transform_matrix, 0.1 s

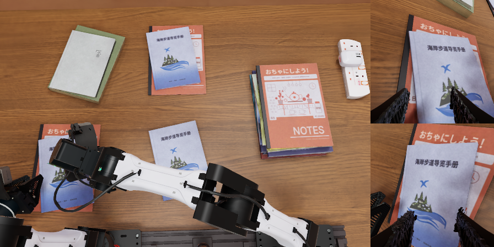R 211 314 87, 26 55 -79, 31 -82 -47, 40. L 170 441 58, 77 -27 -58, -4 -93 38, 42. Camera 32 35 897, 32 -1 -95, -3 -100 0
right matrix: 0.914 0.310 0.261 0.211 0.122 -0.824 0.553 0.314 0.387 -0.473 -0.791 0.087; gripper: 0.040
left matrix: 0.634 -0.039 0.773 0.170 0.268 -0.926 -0.266 0.441 0.726 0.375 -0.576 0.058; gripper: 0.042

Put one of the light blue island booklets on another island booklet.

right matrix: 0.924 0.292 0.246 0.214 0.135 -0.853 0.504 0.309 0.357 -0.433 -0.828 0.037; gripper: 0.041
left matrix: 0.639 -0.039 0.768 0.165 0.266 -0.926 -0.268 0.434 0.722 0.375 -0.581 0.035; gripper: 0.041
